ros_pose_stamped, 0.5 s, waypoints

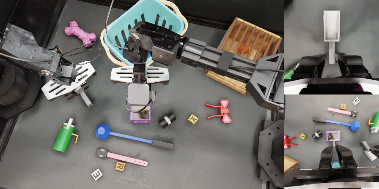R 43 21 107, -42 -10 -90, -24 97 1, 13. L 30 216 59, 0 0 -100, 75 -66 0, 27. Camera -115 -29 700, 28 8 -96, 24 -97 -1
right_pose: {position: {x: 0.0431, y: 0.0212, z: 0.1065}, orientation: {x: 0.117, y: -0.969, z: 0.023, w: 0.218}}
right_gripper: {position: 0.0131}
left_pose: {position: {x: 0.0301, y: 0.2161, z: 0.0595}, orientation: {x: 0.911, y: 0.412, z: 0.000, w: 0.002}}
left_gripper: {position: 0.0265}

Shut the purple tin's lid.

right_pose: {position: {x: 0.0261, y: 0.0150, z: 0.1065}, orientation: {x: 0.122, y: -0.993, z: -0.005, w: 0.002}}
right_gripper: {position: 0.0000}
left_pose: {position: {x: 0.0297, y: 0.2167, z: 0.0598}, orientation: {x: 0.912, y: 0.410, z: 0.003, w: 0.000}}
left_gripper: {position: 0.0266}
